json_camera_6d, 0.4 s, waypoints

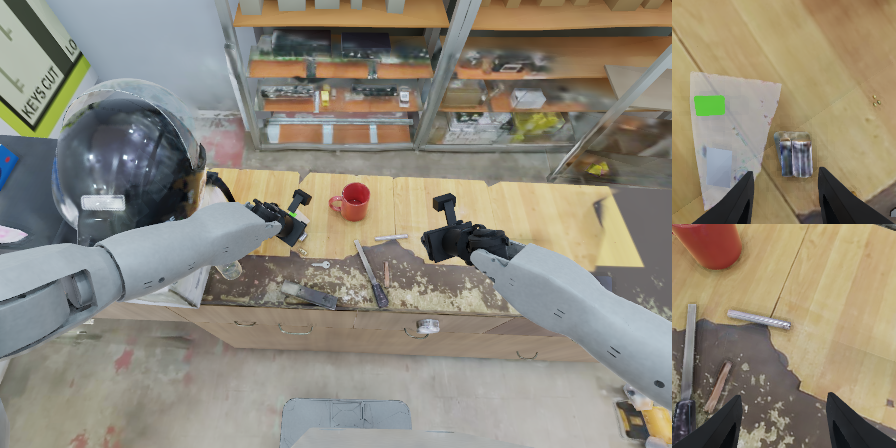R 237 32 804, -20 -8 98, 95 -28 17, 51. L -115 17 945, 24 13 96, 81 52 -28, 39. Base. Head 0 62. Camera 892, 1 -48 -88
{"right": {"position": [0.237, 0.032, 0.804], "rotation": [-0.256, -0.957, -0.132, 0.946, -0.277, 0.168], "gripper": 0.051}, "left": {"position": [-0.115, 0.017, 0.945], "rotation": [0.535, -0.844, -0.020, 0.809, 0.519, -0.275], "gripper": 0.039}, "base": [0.000, 0.000, 0.000], "head": [0.000, 1.081]}

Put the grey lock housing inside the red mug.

{"right": {"position": [0.237, 0.032, 0.804], "rotation": [-0.257, -0.957, -0.133, 0.946, -0.277, 0.168], "gripper": 0.052}, "left": {"position": [-0.110, 0.025, 0.951], "rotation": [0.542, -0.840, -0.025, 0.804, 0.528, -0.273], "gripper": 0.040}, "base": [0.000, 0.000, -0.001], "head": [0.000, 1.081]}
